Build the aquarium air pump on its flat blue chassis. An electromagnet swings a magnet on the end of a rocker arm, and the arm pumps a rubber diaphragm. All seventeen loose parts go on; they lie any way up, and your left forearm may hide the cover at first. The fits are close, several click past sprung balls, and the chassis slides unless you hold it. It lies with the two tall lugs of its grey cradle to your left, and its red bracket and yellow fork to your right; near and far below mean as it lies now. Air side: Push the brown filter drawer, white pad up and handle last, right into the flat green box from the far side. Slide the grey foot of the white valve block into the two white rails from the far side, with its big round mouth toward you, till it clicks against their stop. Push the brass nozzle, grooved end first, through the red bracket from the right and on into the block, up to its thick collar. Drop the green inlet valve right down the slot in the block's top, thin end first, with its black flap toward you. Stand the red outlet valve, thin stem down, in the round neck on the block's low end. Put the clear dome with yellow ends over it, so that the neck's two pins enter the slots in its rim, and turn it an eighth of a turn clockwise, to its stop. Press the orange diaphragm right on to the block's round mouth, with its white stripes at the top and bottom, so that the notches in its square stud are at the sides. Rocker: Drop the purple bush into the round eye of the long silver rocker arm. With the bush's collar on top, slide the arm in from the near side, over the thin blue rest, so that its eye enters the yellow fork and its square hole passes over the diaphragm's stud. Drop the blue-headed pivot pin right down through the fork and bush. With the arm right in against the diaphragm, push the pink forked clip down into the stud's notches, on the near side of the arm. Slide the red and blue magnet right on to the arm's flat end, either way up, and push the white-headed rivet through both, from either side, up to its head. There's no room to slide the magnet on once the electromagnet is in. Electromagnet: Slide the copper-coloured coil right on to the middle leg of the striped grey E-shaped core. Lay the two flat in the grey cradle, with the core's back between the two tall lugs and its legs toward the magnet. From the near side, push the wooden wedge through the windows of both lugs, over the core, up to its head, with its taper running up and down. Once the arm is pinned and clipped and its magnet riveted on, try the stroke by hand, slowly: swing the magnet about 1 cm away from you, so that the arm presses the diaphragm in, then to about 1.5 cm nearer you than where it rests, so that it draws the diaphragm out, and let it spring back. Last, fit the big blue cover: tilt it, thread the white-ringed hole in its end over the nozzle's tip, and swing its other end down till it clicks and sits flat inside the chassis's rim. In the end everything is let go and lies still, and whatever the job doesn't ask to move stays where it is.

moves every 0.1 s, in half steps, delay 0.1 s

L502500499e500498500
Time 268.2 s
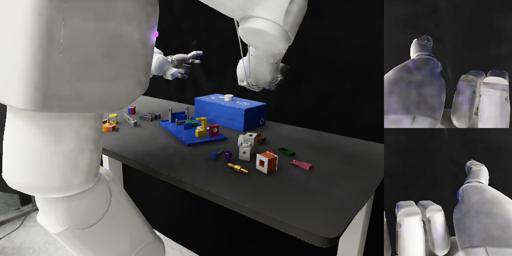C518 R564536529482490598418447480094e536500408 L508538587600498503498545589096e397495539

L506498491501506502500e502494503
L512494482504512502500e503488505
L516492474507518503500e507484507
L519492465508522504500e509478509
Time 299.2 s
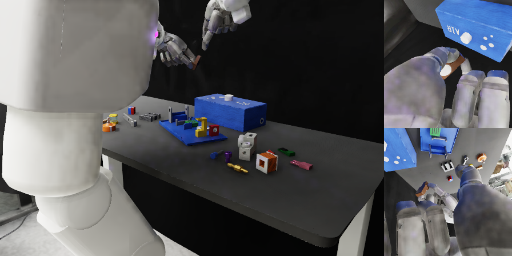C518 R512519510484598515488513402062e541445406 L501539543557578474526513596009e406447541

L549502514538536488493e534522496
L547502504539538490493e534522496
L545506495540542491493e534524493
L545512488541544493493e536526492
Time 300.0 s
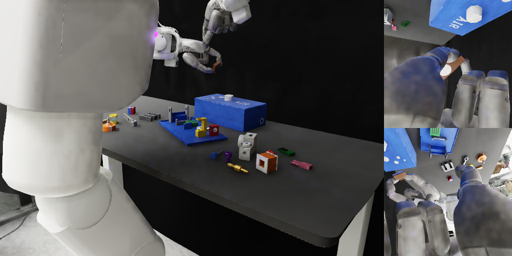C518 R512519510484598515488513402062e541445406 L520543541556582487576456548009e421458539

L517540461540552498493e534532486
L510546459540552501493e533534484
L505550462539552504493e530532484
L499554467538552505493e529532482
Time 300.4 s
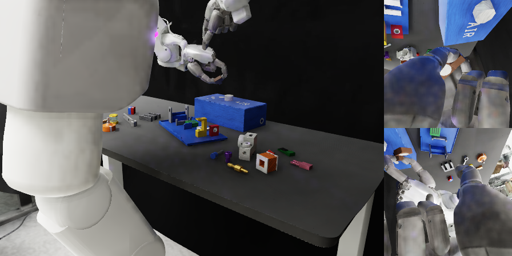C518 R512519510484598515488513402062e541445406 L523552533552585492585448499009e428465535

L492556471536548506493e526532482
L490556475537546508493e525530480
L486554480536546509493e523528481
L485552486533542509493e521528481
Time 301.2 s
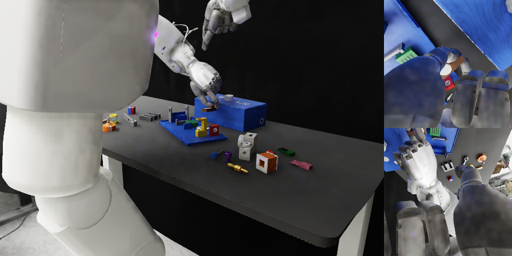C518 R512519510484598515488513402062e541445406 L518575527541591509563479425009e438477527

L489528505520524508493e511516485
L492524506516518506493e511514488
L493518505513514505493e506510491
L495512503510510503493e504508495
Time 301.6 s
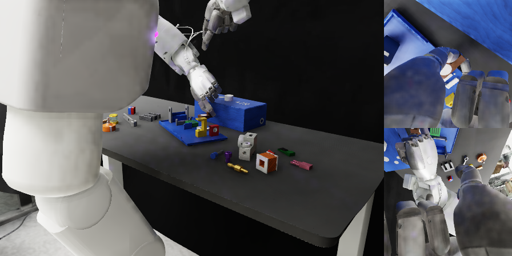C518 R512519510484598515488513402062e541445406 L516581529538591516550494413009e440480524

L497506502507506503493e502504496
Le502502499
hold
hold
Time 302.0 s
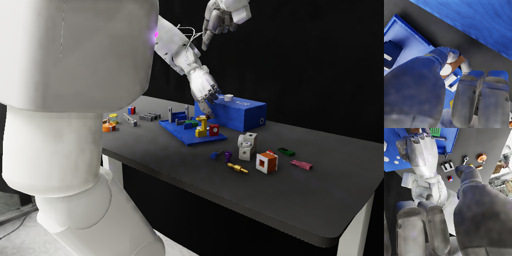C518 R512519510484598515488513402062e541445406 L515582529538591518546498411009e440481524

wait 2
L498506501498500501493
L497512500
L497514495497502500493
L498510497
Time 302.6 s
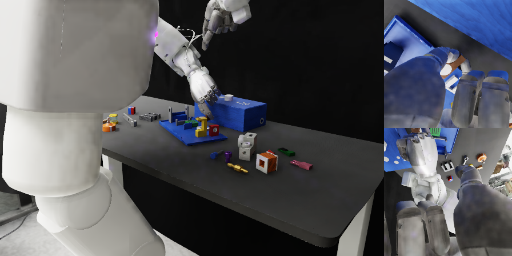C518 R512519510484598515488513402062e541445406 L515583529537591518546498411009e440483523

L498508497
L499506498
L499506498497500500493
L498506497
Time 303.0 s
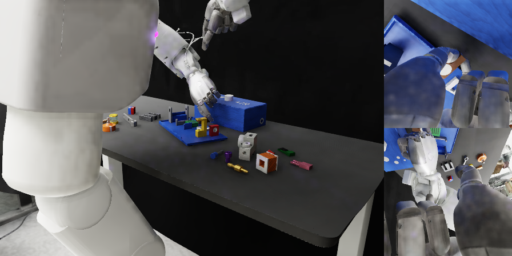C518 R512519510484598515488513402062e541445406 L514585529537591517546497411009e440485523

L498508497
L499508498
L498506497498500501493
L497504495
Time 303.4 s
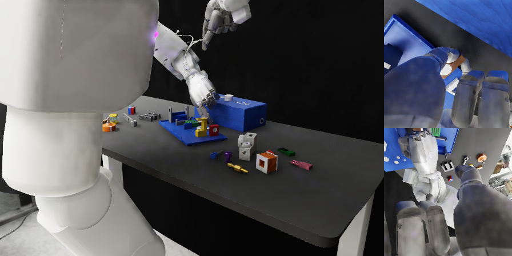C518 R512519510484598515488513402062e541445406 L514586529537591516546497411009e440486522

L494502495
L493502497
L494502499
L494502499
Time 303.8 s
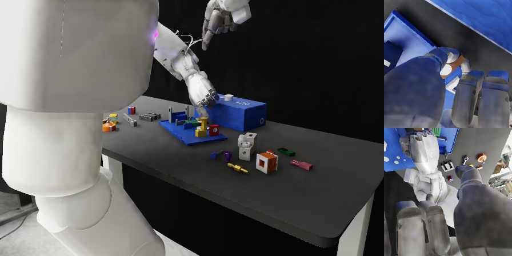C518 R512519510484598515488513402062e541445406 L513586528537591515546496411009e440486523

L493502497
L492502499
L494502499
hold
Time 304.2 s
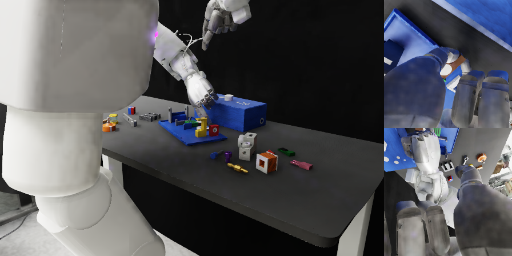C518 R512519510484598515488513402062e541445406 L512586528537591515546496411009e439485523

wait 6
L498500501498502497493
L497500502495502496493
L496500501
L493500497
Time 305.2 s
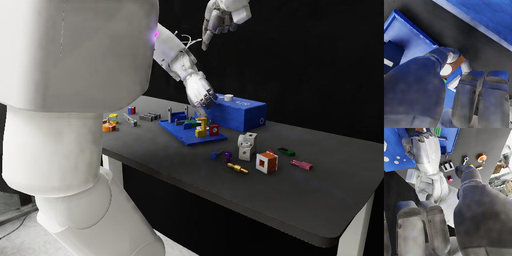C518 R512519510484598515488513402062e541445406 L512586528539591513546494411009e439485524

L494498499499500498493
L494498499
L494500499
L496500498
